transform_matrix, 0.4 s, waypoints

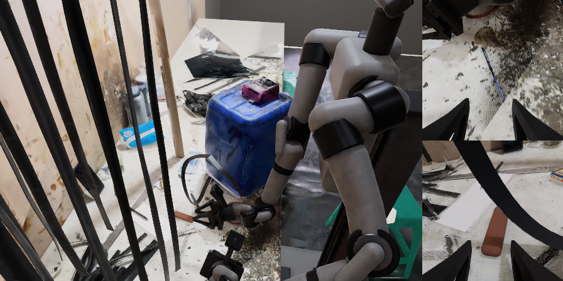R 411 94 31, 96 8 -25, 4 -98 -19, 39. L 282 279 82, -3 -73 -69, -96 21 -18, 43. Camera 229 766 920, 15 -77 -62, -98 -19 0
right matrix: 0.261 0.035 0.965 0.411 -0.178 -0.980 0.084 0.094 0.949 -0.194 -0.250 0.031; gripper: 0.039
left matrix: -0.277 -0.961 -0.031 0.282 -0.655 0.212 -0.725 0.279 0.703 -0.181 -0.688 0.082; gripper: 0.043

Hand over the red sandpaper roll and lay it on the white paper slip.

right matrix: 0.253 0.007 0.968 0.414 -0.200 -0.978 0.060 0.093 0.947 -0.209 -0.246 0.034; gripper: 0.040
left matrix: -0.273 -0.962 -0.028 0.281 -0.653 0.206 -0.728 0.279 0.706 -0.180 -0.685 0.082; gripper: 0.044
